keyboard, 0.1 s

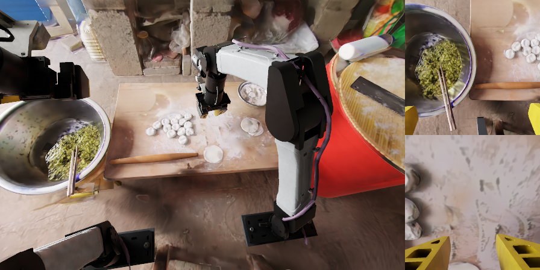R 68 541 405, 1 100 -1, 95 -1 30, 38. L -268 287 249, -5 90 44, 99 -1 14, 94. Camera 601, 6 86 50, 100 -7 0

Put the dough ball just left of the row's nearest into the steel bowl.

R> a10 f2 s9 e1
